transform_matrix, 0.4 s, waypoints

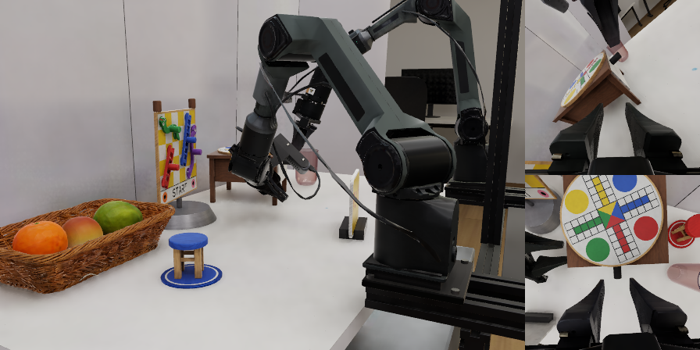R 390 -216 136, 33 12 -94, 32 -95 -1, 41. L 412 -77 79, 38 -88 -29, -75 -11 -65, 35. Camera -123 877 282, 48 -86 -18, -87 -49 0
right matrix: 0.888 0.316 0.334 0.390 0.292 -0.949 0.119 -0.216 0.354 -0.008 -0.935 0.136; gripper: 0.041
left matrix: -0.540 -0.751 0.379 0.412 -0.462 -0.111 -0.880 -0.077 0.703 -0.650 -0.287 0.079; gripper: 0.035

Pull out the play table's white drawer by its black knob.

right matrix: 0.891 0.312 0.328 0.390 0.289 -0.950 0.119 -0.216 0.349 -0.011 -0.937 0.138; gripper: 0.040
left matrix: -0.212 -0.918 0.335 0.398 -0.445 -0.215 -0.870 -0.083 0.870 -0.333 -0.363 0.054; gripper: 0.036
